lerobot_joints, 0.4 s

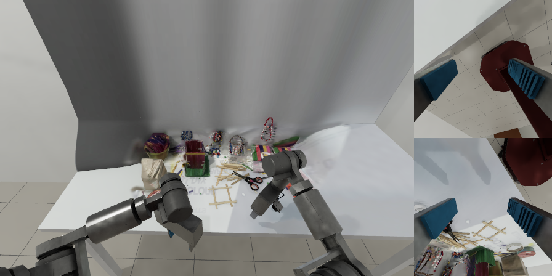R joints 146 -115 88 48 -8 -97 -25, 459 -190 71, 13 13 -98, -71 70 0, 74. L joints -123 -104 155 -74 -25 99 -37, 349 90 59, 0 0 -100, -52 -85 0, 74. Torso joints 166. Base. Camera 57 2 733, 77 1 -63, 1 -100 0
{"right_j1.pos": 146.3, "right_j2.pos": -115.3, "right_j3.pos": 87.7, "right_j4.pos": 48.4, "right_j5.pos": -7.9, "right_j6.pos": -97.5, "right_j7.pos": -25.2, "right_grip.pos": 100, "left_j1.pos": -122.9, "left_j2.pos": -103.7, "left_j3.pos": 155.4, "left_j4.pos": -74.0, "left_j5.pos": -24.7, "left_j6.pos": 99.4, "left_j7.pos": -36.6, "left_grip.pos": 100, "t1.pos": 166.0, "forward.pos": 0.0, "left.pos": 0.0, "turn_left.pos": 0.0}

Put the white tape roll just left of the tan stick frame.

{"right_j1.pos": 146.3, "right_j2.pos": -115.3, "right_j3.pos": 87.7, "right_j4.pos": 48.4, "right_j5.pos": -7.9, "right_j6.pos": -97.5, "right_j7.pos": -25.2, "right_grip.pos": 100, "left_j1.pos": -122.9, "left_j2.pos": -103.7, "left_j3.pos": 155.4, "left_j4.pos": -74.0, "left_j5.pos": -24.7, "left_j6.pos": 99.4, "left_j7.pos": -36.6, "left_grip.pos": 100, "t1.pos": 166.0, "forward.pos": 20.4, "left.pos": 0.0, "turn_left.pos": 0.0}
